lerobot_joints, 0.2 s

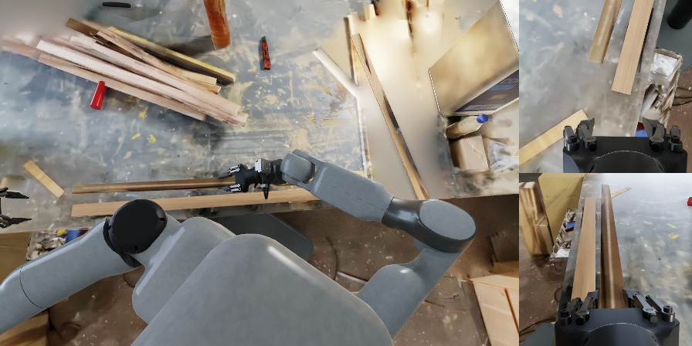R joints 23 73 -83 102 58 -8 -34, 195 232 99, -48 65 -59, 80 60 1, 36. L joints 163 -66 -112 -77 -20 -30 81, -216 674 161, 17 -13 -98, -60 -80 0, 72. Camera 111 12 972, 21 14 -97, 56 -83 0
{"right_j1.pos": 23.2, "right_j2.pos": 73.1, "right_j3.pos": -83.1, "right_j4.pos": 101.8, "right_j5.pos": 58.3, "right_j6.pos": -7.9, "right_j7.pos": -34.2, "right_grip.pos": 40, "left_j1.pos": 162.6, "left_j2.pos": -65.6, "left_j3.pos": -111.6, "left_j4.pos": -77.1, "left_j5.pos": -19.9, "left_j6.pos": -30.1, "left_j7.pos": 81.4, "left_grip.pos": 80}

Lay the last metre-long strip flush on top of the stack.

{"right_j1.pos": 21.8, "right_j2.pos": 73.5, "right_j3.pos": -83.9, "right_j4.pos": 103.0, "right_j5.pos": 57.8, "right_j6.pos": -8.0, "right_j7.pos": -33.0, "right_grip.pos": 0, "left_j1.pos": 162.6, "left_j2.pos": -65.6, "left_j3.pos": -111.6, "left_j4.pos": -77.1, "left_j5.pos": -19.9, "left_j6.pos": -30.1, "left_j7.pos": 81.4, "left_grip.pos": 81}
